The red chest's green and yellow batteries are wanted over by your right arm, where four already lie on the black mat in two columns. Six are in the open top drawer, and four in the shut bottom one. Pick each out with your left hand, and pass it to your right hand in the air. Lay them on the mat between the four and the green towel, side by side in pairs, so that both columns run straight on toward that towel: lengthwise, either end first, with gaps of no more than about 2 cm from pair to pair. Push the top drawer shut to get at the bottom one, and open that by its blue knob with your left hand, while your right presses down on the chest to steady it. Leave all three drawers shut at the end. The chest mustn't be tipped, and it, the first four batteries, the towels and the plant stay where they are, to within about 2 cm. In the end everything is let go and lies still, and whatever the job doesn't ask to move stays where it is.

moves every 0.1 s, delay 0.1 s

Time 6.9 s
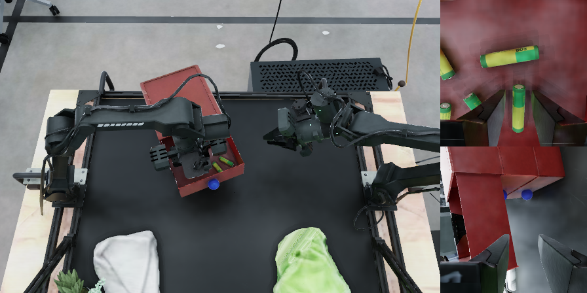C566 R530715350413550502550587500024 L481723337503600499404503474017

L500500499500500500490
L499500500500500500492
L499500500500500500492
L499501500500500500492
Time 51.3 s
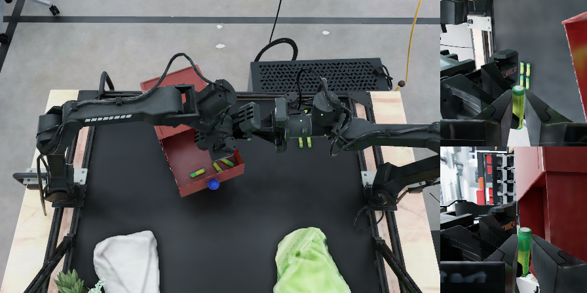C566 R517698349401514502514599500010 L518698345570571506429570502009

R500499500500500500491
R500500500500500500491
R500499500500500500491
L500499499500500500514
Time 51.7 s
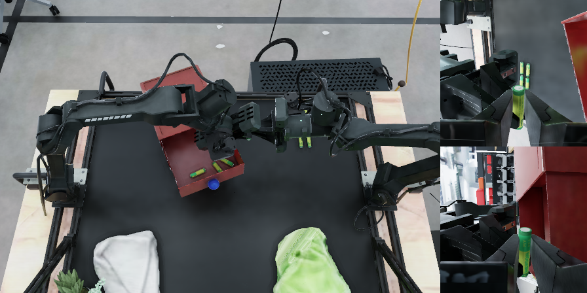C566 R517698349401514502514599500009 L518698345570571506429570502009

L499500500500500500513
R501499500 L498498500500500500510
R502499500 L496497500
R505504500500500497491 L495498499500499501500
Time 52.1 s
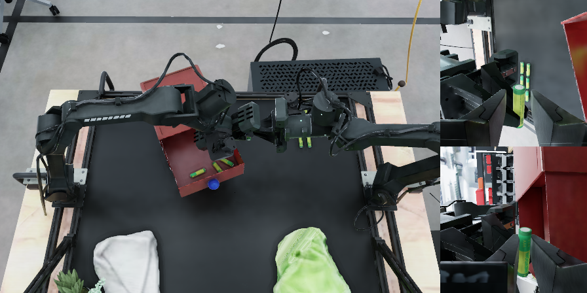C566 R517698349401514502514599499009 L518697344570571506429570502021

R508510502500500494491 L495499499499497502500
R510513502501500492491 L495500499498497503500
R509511502501500492491 L495500498498497502500
R509510502500500492491 L495502498498497503500
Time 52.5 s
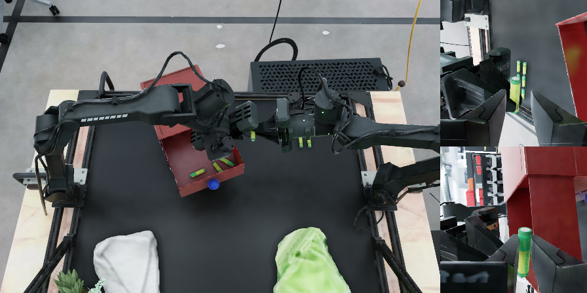C566 R520702350403524502524597500009 L515697344568573507427568499021

R509511502500500492491 L495504498497496503500
R509511502500500492491 L495503498497496503500
R508510502500500492491 L495504498497497503500
R509510502500500492491 L495503498498497504500
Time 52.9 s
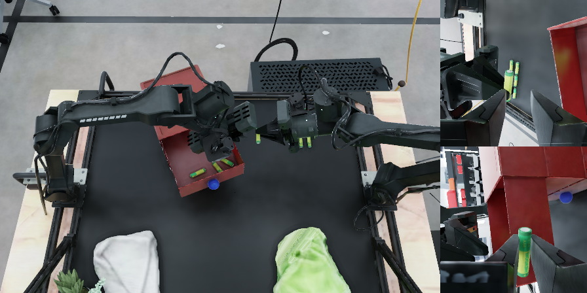C566 R524706351406534502534594499009 L514697343565575508425566493021

R509511502500500492491 L495504498497496504500
R509512502500500492491 L495503498497496504500
R509510502501500493491 L496503498497496503500
R509509503501500493491 L496503497498496504500
